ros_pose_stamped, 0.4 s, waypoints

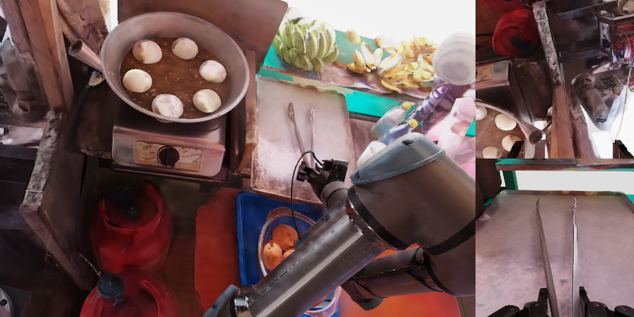R 588 -356 44, 76 18 -62, 21 -98 -2, 33. L 372 369 439, 48 0 -88, 0 100 0, 88. Camera -15 -12 912, 53 -12 -84, 19 -95 26
right_pose: {position: {x: 0.5884, y: -0.3559, z: 0.0441}, orientation: {x: -0.896, y: -0.090, z: -0.431, w: 0.056}}
right_gripper: {position: 0.0327}
left_pose: {position: {x: 0.3720, y: 0.3687, z: 0.4390}, orientation: {x: 0.002, y: 0.969, z: 0.001, w: 0.249}}
left_gripper: {position: 0.0875}

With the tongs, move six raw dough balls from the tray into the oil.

right_pose: {position: {x: 0.5884, y: -0.3560, z: 0.0411}, orientation: {x: -0.897, y: -0.091, z: -0.429, w: 0.055}}
right_gripper: {position: 0.0548}
left_gripper: {position: 0.0876}
